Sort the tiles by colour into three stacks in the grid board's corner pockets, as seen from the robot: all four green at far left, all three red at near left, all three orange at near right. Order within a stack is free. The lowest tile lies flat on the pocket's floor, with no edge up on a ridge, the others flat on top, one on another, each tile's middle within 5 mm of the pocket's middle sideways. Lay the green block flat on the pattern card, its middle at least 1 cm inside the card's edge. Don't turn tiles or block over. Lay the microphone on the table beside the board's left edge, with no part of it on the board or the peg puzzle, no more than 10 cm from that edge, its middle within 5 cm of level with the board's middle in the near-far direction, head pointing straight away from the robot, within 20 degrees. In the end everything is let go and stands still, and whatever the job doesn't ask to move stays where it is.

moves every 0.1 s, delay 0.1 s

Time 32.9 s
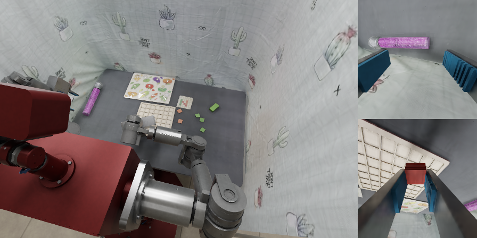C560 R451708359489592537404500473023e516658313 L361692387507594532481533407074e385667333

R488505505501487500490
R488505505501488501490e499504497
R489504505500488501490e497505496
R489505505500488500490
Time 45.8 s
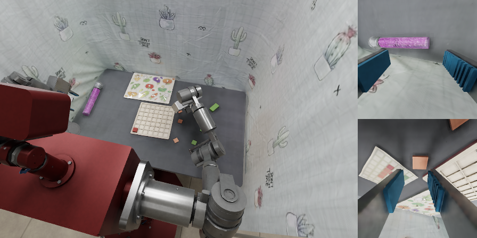C560 R501719397477591535417500444033e534662310 L361692387507594532481533407074e385667333

R499503500
R499504500
R499504499
R498504499
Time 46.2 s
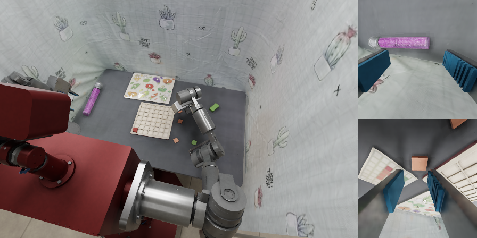C560 R500720397477591535416500445033e534663310 L361692387507594532481533407074e385667333

R499503500
hold
hold
hold
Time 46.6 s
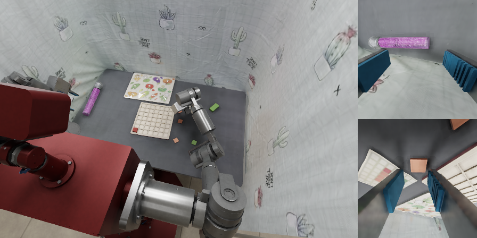C560 R500721397477591535416500445033e533663309 L361692387507594532481533407074e385667333

hold
R500502499500501500500
R500505499500502500500
R499507499
R498507499
R498506499
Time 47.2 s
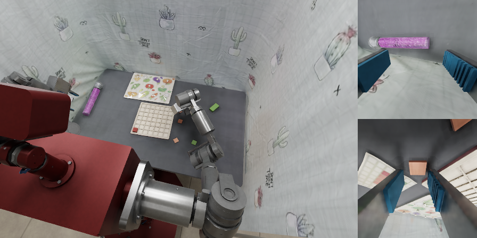C560 R500723397478591535416500446033e533664309 L361692387507594532481533407074e385667333

R499504500
R499503500
R500504500
R500503500500500500481
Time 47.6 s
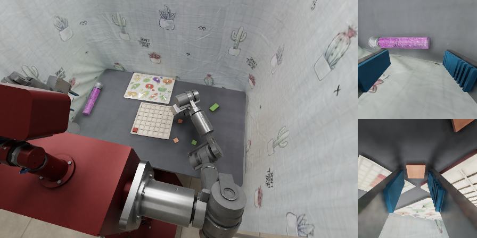C560 R499725397478591535415500447033e533664308 L361692387507594532481533407074e385667333

R500500500500500500481
R500500500500500500492
R500500500500500500492
R500500500500500500492
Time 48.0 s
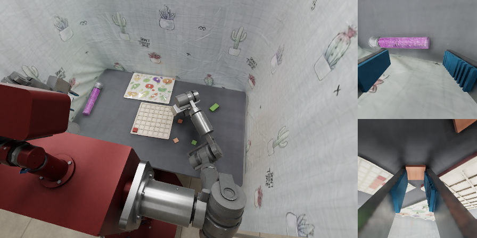C560 R499725397478591535415500447023e533665308 L361692387507594532481533407074e385667333

R500495500
R501490500
R500485490500496500490
R499482479500492500490
R500484479500490500490
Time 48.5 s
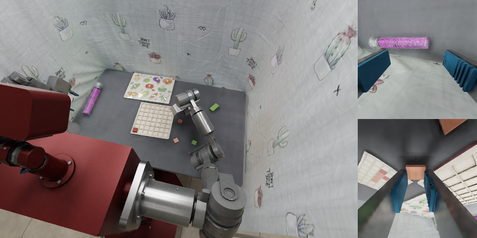C560 R499720394476591535418501443023e534665308 L361692387507594532481533407074e385667333

R501490481500490500490
R500494486500491500490
R500497491500491500490
R500499495500495500490
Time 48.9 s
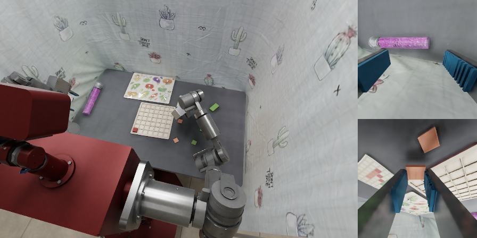C560 R499716386471591530428500431023e539666305 L361692387507594532481533407074e385667333

R500500496500495500490
R500500496500491500490
R500500497500490500490
R500501497500491500490
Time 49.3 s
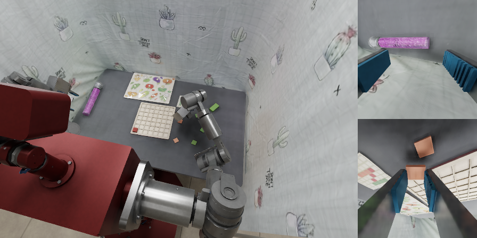C560 R498717384468591527436500423023e540666305 L361692387507594532481533407074e385667333

R500501496499491500490
R500501496499491500490
R500501497500491500490
R500502497500490500490e496499502
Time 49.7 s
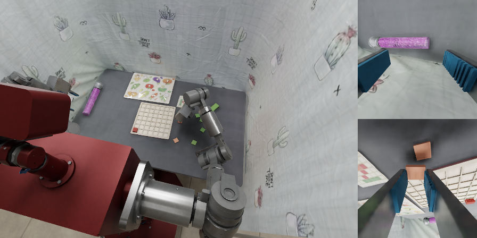C560 R498717383464591521448500414023e541664307 L361692387507594532481533407074e385667333

R501502497500491500490e495499503
R500502498500491500490
R500503498500490500490
R500502498500490500490
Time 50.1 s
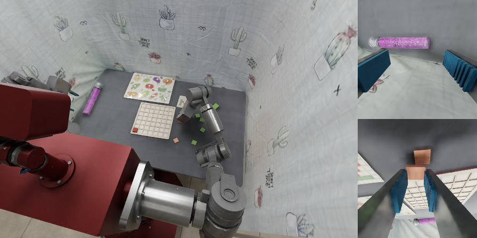C560 R499718381462591516461500408022e540663308 L361692387507594532481533407074e385667333

R501502498500494500490
R501503499500497501490
R501504499
R501503498
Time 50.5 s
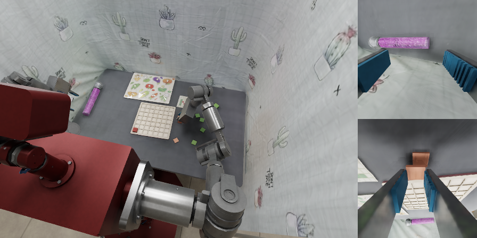C560 R499719380460591512470499405022e540661310 L361692387507594532481533407074e385667333

R500504498
R501504499
R501502499
Re495503499
